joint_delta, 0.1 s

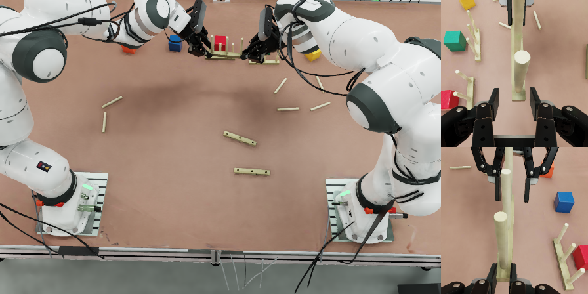R joints 91 23 -62 -124 88 130 -115, 486 -90 203, 7 72 -69, 100 -10 0, 17. L joints -22 21 -15 -110 -49 142 97, 503 40 203, -6 -62 -78, -99 11 -1, 42. Camera -315 0 1169, 40 -1 -91, 2 -100 2

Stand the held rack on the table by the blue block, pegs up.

R500500500500500500500483 L508496494496494498501501
